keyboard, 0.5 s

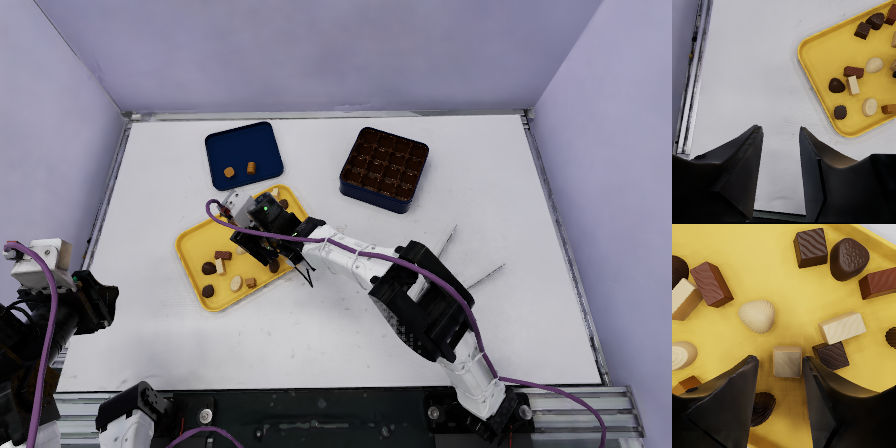R -185 770 325, -63 70 34, 49 1 87, 39. L -403 593 167, -8 54 84, 100 0 10, 30. Camera 803, -1 90 44, 100 1 0

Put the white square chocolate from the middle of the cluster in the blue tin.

-
